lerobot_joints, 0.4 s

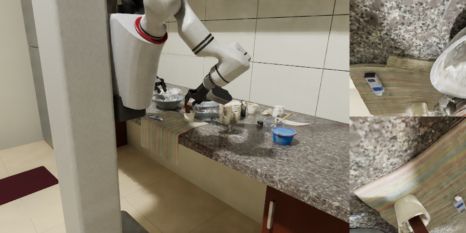R joints 30 101 -102 -82 -96 -76 -37, 307 -16 106, -1 74 -67, -87 32 37, 33. L joints -28 -83 89 43 78 97 -253, 322 216 121, 1 -80 -60, 100 1 0, 32. Camera -488 -842 404, 62 73 -31, 76 -65 0
{"right_j1.pos": 29.8, "right_j2.pos": 100.8, "right_j3.pos": -101.7, "right_j4.pos": -82.5, "right_j5.pos": -96.1, "right_j6.pos": -76.0, "right_j7.pos": -36.5, "right_grip.pos": 53, "left_j1.pos": -28.3, "left_j2.pos": -82.8, "left_j3.pos": 88.8, "left_j4.pos": 42.9, "left_j5.pos": 78.4, "left_j6.pos": 97.4, "left_j7.pos": -252.9, "left_grip.pos": 52}

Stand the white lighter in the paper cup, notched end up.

{"right_j1.pos": 30.1, "right_j2.pos": 102.5, "right_j3.pos": -104.8, "right_j4.pos": -95.0, "right_j5.pos": -105.7, "right_j6.pos": -79.6, "right_j7.pos": 24.5, "right_grip.pos": 60, "left_j1.pos": -28.3, "left_j2.pos": -82.8, "left_j3.pos": 88.8, "left_j4.pos": 42.9, "left_j5.pos": 78.4, "left_j6.pos": 97.4, "left_j7.pos": -252.9, "left_grip.pos": 52}
